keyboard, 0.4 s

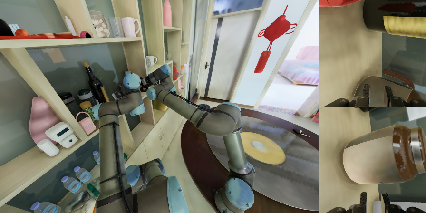R -218 315 788, -83 49 28, -39 -85 36, 22. L -295 310 654, -51 54 67, -46 -83 31, 22. Camera 915, -5 54 84, 100 8 0

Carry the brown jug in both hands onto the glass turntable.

R> a12 f2 w9 x1 L> a17 f1 w13
